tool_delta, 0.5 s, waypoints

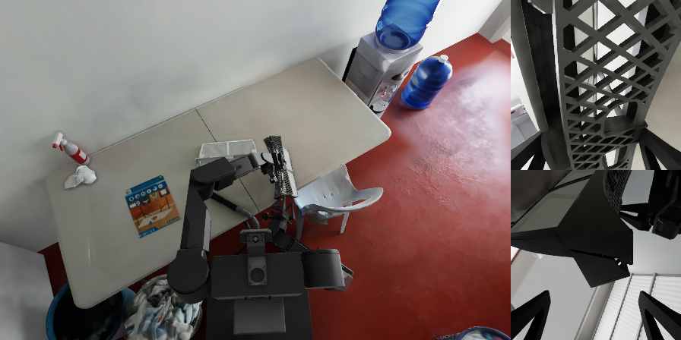R 136 1237 476, 34 -3 94, -50 -85 16, 79. L 106 1254 674, 60 77 22, -77 63 -11, 77. Camera 1361, -1 89 46, 100 1 0

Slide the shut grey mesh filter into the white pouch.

R468504511525531554501 L500492444506491490460
